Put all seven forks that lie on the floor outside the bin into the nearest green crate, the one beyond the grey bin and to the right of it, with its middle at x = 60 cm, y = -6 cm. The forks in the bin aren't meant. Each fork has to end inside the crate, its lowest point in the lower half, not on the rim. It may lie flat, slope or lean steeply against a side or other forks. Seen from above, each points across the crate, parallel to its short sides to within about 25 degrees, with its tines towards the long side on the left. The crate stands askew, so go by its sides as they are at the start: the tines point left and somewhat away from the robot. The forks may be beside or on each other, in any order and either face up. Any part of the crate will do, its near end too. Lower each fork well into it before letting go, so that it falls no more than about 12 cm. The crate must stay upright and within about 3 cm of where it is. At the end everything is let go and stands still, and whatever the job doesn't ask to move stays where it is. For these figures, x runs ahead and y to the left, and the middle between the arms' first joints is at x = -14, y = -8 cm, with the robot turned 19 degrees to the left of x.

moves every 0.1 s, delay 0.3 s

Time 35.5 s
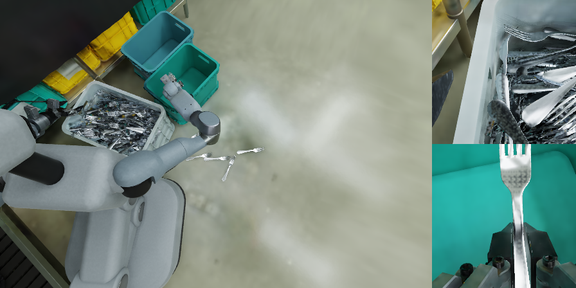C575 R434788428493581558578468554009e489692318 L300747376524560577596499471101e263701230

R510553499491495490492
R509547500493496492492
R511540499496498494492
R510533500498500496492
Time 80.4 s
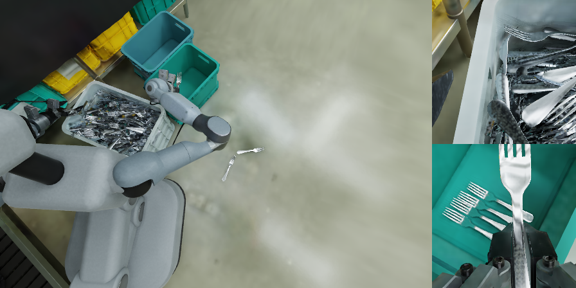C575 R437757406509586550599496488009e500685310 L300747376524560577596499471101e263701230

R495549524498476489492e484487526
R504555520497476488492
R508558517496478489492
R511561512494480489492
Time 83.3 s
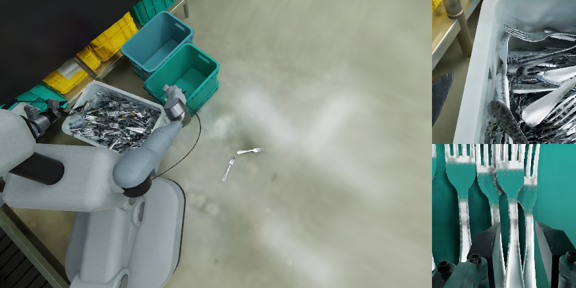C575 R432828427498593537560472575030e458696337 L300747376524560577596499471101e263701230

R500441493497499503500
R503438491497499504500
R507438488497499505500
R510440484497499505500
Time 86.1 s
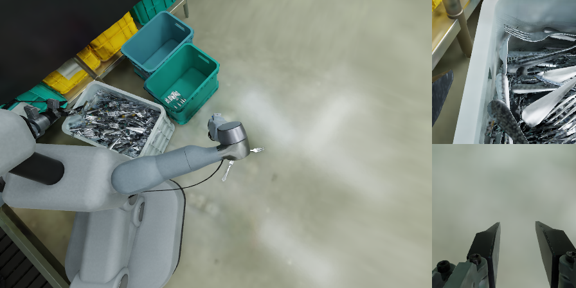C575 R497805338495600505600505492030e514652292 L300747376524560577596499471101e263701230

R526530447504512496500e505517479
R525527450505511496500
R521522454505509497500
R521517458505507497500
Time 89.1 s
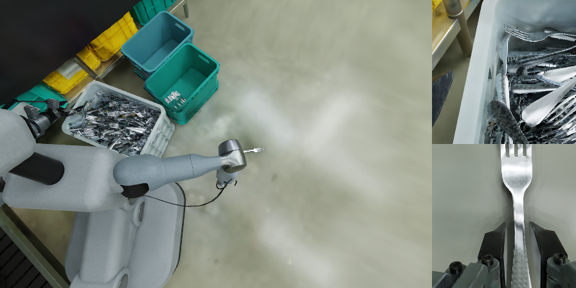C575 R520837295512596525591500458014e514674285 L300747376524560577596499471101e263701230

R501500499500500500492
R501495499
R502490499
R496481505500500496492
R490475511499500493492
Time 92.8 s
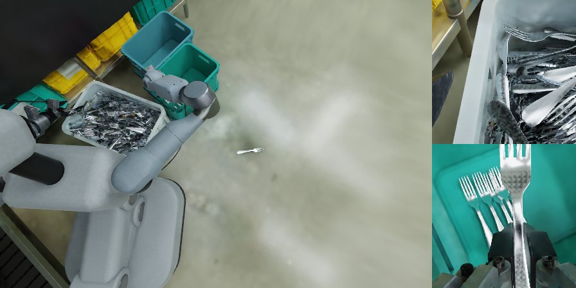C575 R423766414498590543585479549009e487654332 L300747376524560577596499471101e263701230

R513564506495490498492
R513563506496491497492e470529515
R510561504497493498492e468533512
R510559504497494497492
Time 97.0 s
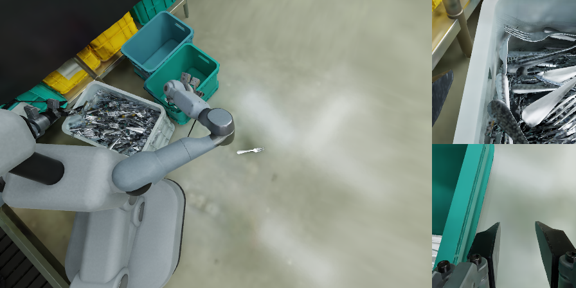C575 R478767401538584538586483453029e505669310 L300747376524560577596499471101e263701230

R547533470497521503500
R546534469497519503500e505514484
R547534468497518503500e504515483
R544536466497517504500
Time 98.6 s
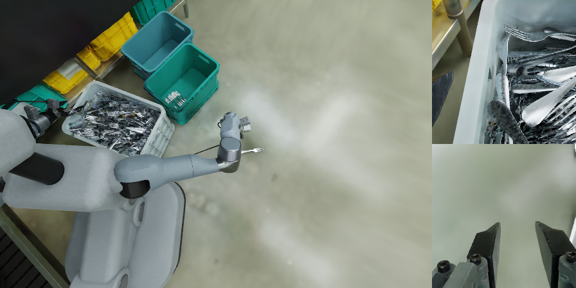C575 R546819347532595498523490403029e511684285 L300747376524560577596499471101e263701230

R520511472503503501500
R515508480503502501500
R511507483502502501500
R507505491502502500500e499507489
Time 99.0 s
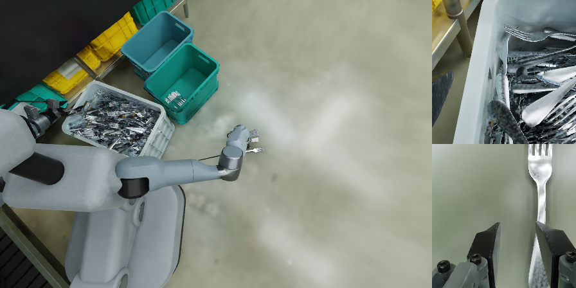C575 R555826334529596500518495402029e512686278 L300747376524560577596499471101e263701230

R504504494502501500500e498508489
R500503498
hold
hold
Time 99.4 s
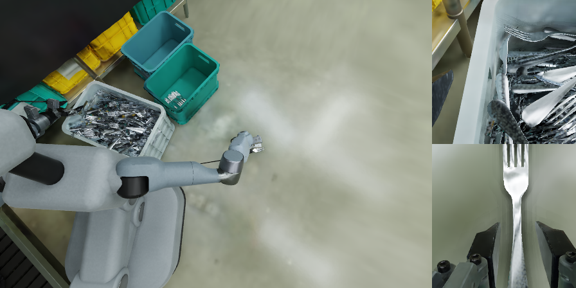C575 R560829328528596504515499401029e512687274 L300747376524560577596499471101e263701230

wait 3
R499505501
R498510501500501500500
R498508501
R501506501
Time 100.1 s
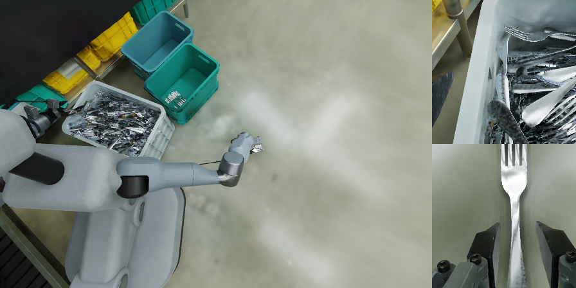C575 R560830328528596504515500401029e512688273 L300747376524560577596499471101e263701230

R502506500
R500507501e494512497
R500506501e494513496
R500507499
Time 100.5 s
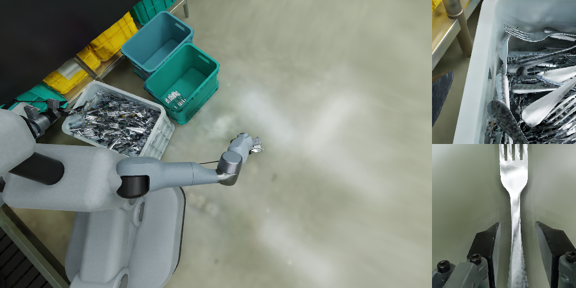C575 R559833328528596504514500401029e510691274 L300747376524560577596499471101e263701230

R501507499
R501505500
R501501500500500500471
R502499501500500500471
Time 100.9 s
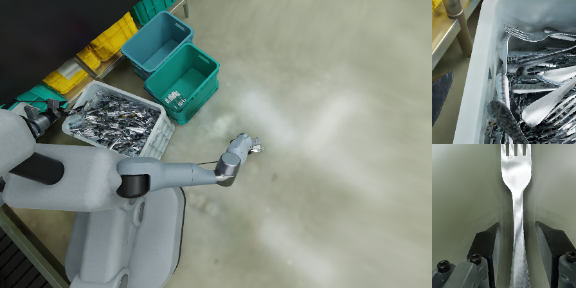C575 R559836328528596504514500401029e508695274 L300747376524560577596499471101e263701230

R501499502500500500482
R502499502500500500491
R500499502500500500491
R501499501500500500491
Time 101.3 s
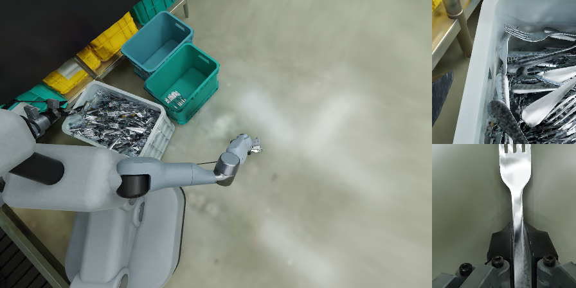C575 R559837327527596504514500401010e508696274 L300747376524560577596499471101e263701230

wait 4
R501495499
R501490499
R497480503
R492473508498499500491
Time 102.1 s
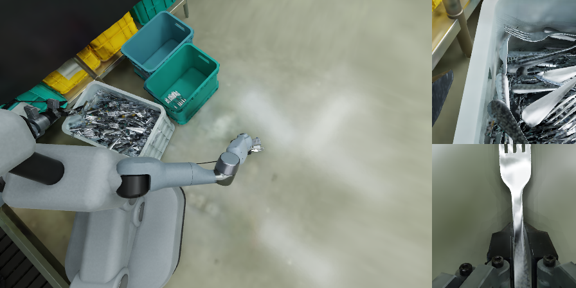C575 R559837328527596504514500401010e508696274 L300747376524560577596499471101e263701230

R481468522497497500491
R473467535497495500491e504491500
R465467545498493501491e501497503
R462467546499493502491
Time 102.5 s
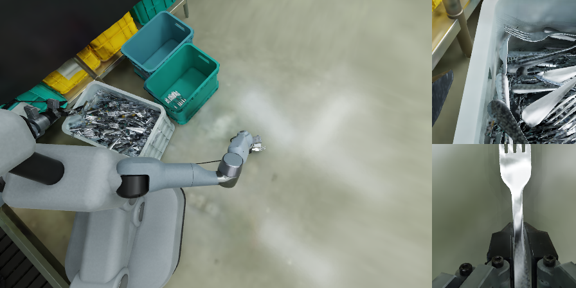C575 R559828329529596501514496401010e511690272 L300747376524560577596499471101e263701230

R460467546499492502491
R460466545499491501491
R458467544500490501491
R456468543501490501491
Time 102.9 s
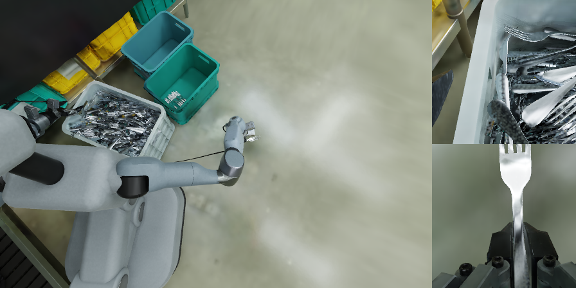C575 R548817341528596498522492403010e512688274 L300747376524560577596499471101e263701230

R456467541502490501491
R455466540502489501491e496506509
R455466539502489501491e495507510
R453467539503489502491
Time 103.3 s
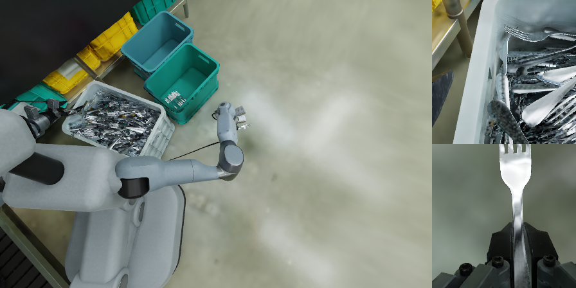C575 R531802359528596501535490407010e511687279 L300747376524560577596499471101e263701230

R455467537504488501491
R455466537504487501491
R453467536504487501491
R453467536505487501491
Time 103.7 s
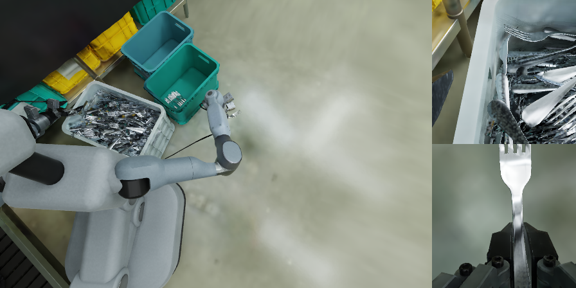C575 R514789374527596507549492413010e509689284 L300747376524560577596499471101e263701230

R452468534505486501491
R452468533505485501491
R450470533505485500491
R450472532505485500491
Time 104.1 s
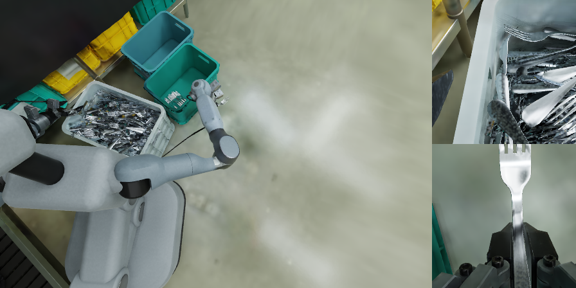C575 R496776387524596517564497424010e507690291 L300747376524560577596499471101e263701230

R447475532505483500491e491495524
R449476531506483499491e492492524
R447481531507480499491
R444487530507479499491
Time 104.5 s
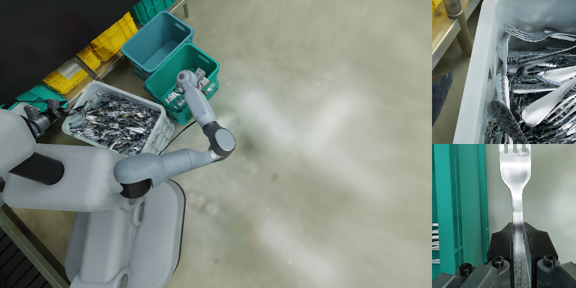C575 R476764400519594527579502439010e503691299 L300747376524560577596499471101e263701230

R445499525507478498491
R446508523507476498491e490498516
R453522515505474497491e494495512
R462530512505474496491
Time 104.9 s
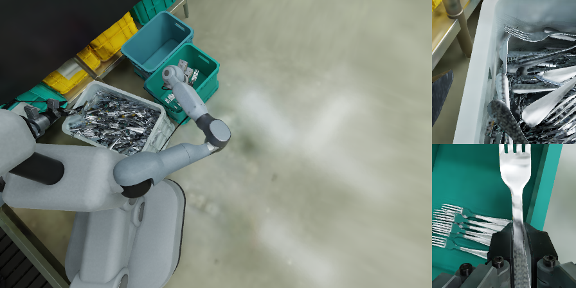C575 R455758413511591541593505465009e499690308 L300747376524560577596499471101e263701230

R470543505503474496491
R474550500501473496491
R481557495497473494491e492492516
R485558494496473494491e488488523
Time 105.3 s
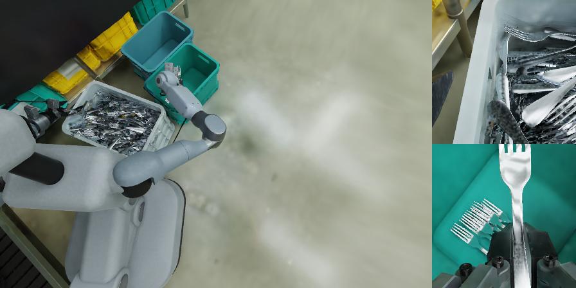C575 R436766421497586552600502503009e495690313 L300747376524560577596499471101e263701230

R491557496495474493491
R496560495493475492491
R496559495492477492491
R499558495492480491491e457502534
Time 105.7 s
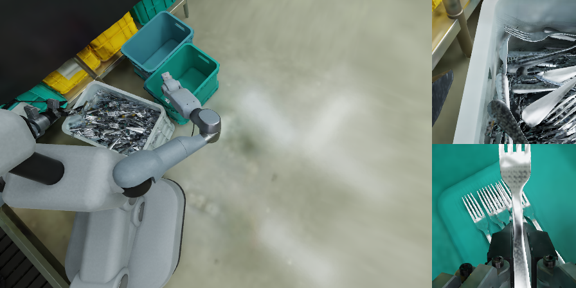C575 R426788419482588545590496544009e490689319 L300747376524560577596499471101e263701230

R501551497493486492491e456506528
R503546499495489493491
R504538501497494495491
R505534498498498497491
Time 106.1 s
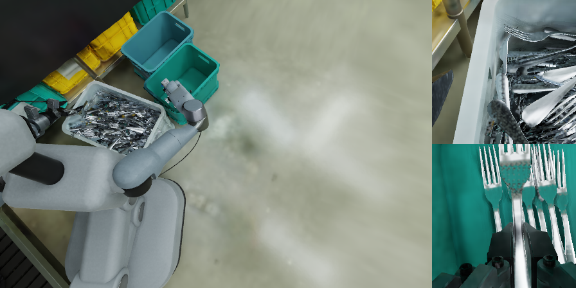C575 R421812416479594528570495571010e476690331 L300747376524560577596499471101e263701230

R503526498499499498491
R503520498
R500514498
R500511498
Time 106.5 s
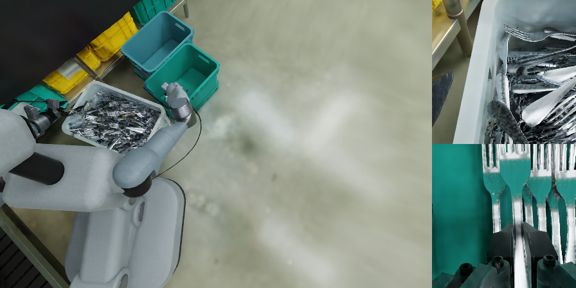C575 R421826417482596523563494577010e462695335 L300747376524560577596499471101e263701230

R500507498499500500521
R500504498499500500521
R500502499500500500517
R499502498500499500505
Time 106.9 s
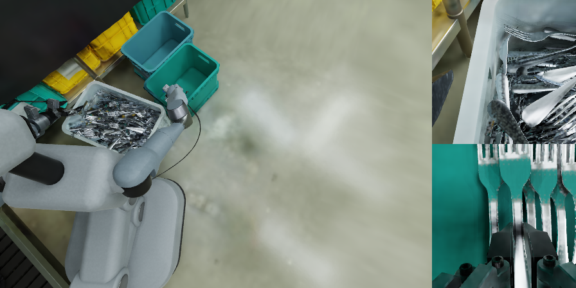C575 R422830417483596522563493577010e458699335 L300747376524560577596499471101e263701230

R499502498
R499502497
R499502499
hold
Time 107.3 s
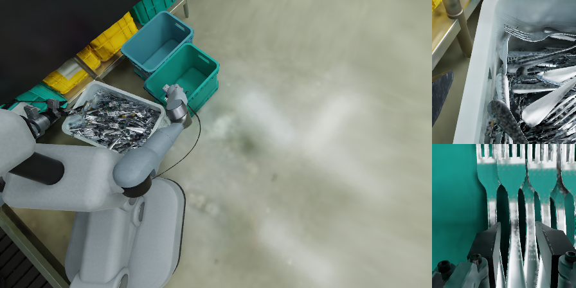C575 R422831417483596522563494577029e457699335 L300747376524560577596499471101e263701230

hold
hold
hold
R500494500
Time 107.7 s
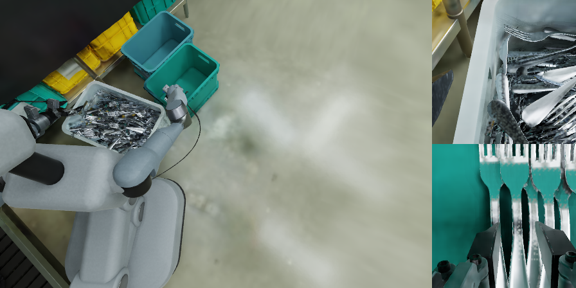C575 R422831416482596522563494578029e457699335 L300747376524560577596499471101e263701230

R500489500
R500476502
R499466503
R498452503
R497443502
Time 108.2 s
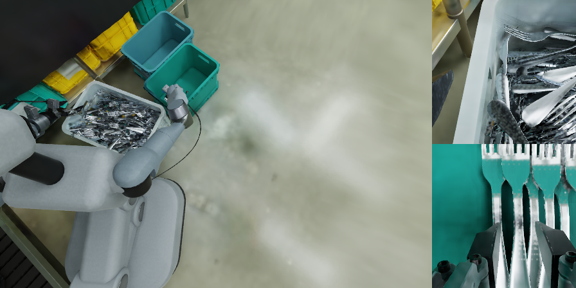C575 R422829415483596521563494578029e460697335 L300747376524560577596499471101e263701230

R498436502502498502500
R498433502504497503500
R500434500504498502500
R501436500504499502500e527457492
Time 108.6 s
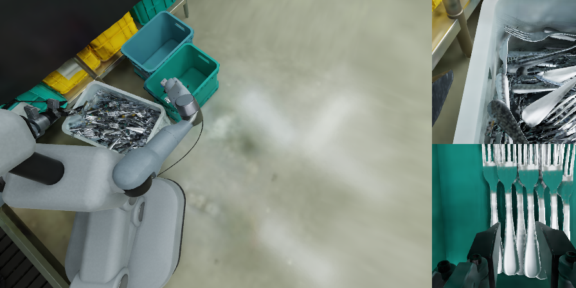C575 R424811415483596521563494578029e473685335 L300747376524560577596499471101e263701230

R499442500504499503500e521459493
R504449500503499501500
R503460498502500500500
R500465499
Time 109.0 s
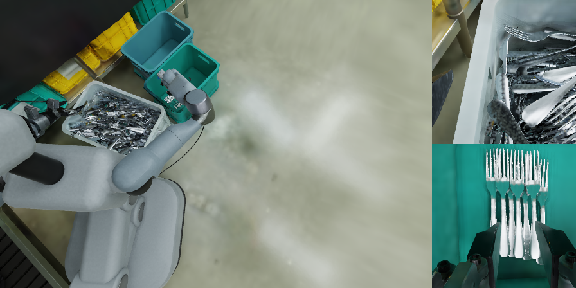C575 R425786416480594526562492578029e485670331 L300747376524560577596499471101e263701230

R498473500501500501500e504476498
R500478501502501500500
R502485500
R500489498e499481501
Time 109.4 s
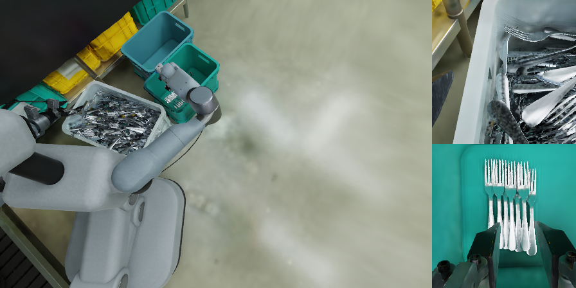C575 R427772415480594528562490578029e490661328 L300747376524560577596499471101e263701230

R501493499e497485502
R501496501
hold
hold
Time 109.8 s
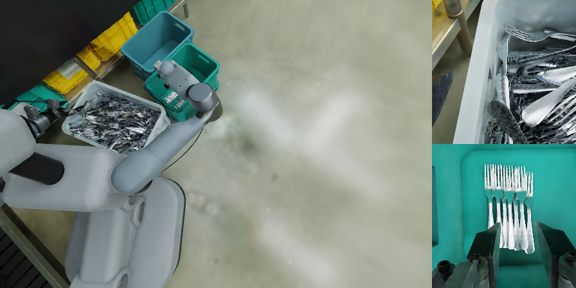C575 R427766415480593529563490577029e491654328 L300747376524560577596499471101e263701230

hold
hold
hold
hold
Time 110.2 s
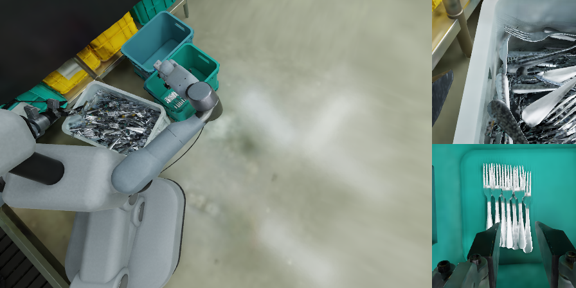C575 R427765415480593530563489577029e491653328 L300747376524560577596499471101e263701230

hold
hold
hold
hold
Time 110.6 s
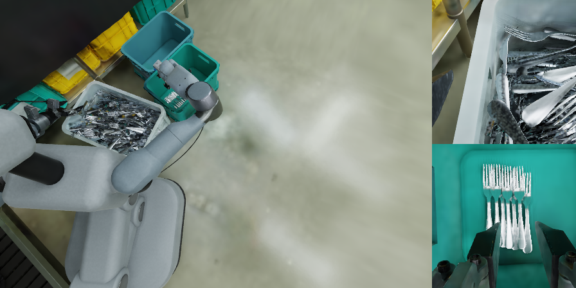C575 R427765415480593530563489577029e491653328 L300747376524560577596499471101e263701230

hold
hold
hold
hold
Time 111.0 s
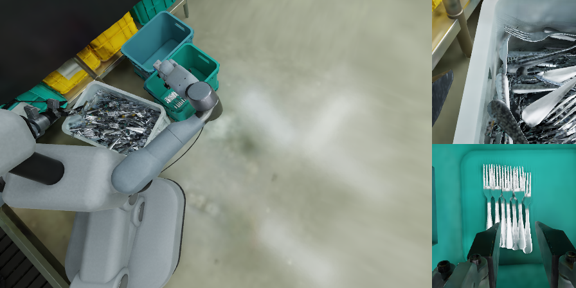C575 R427765415480593530563489577029e491653328 L300747376524560577596499471101e263701230

done
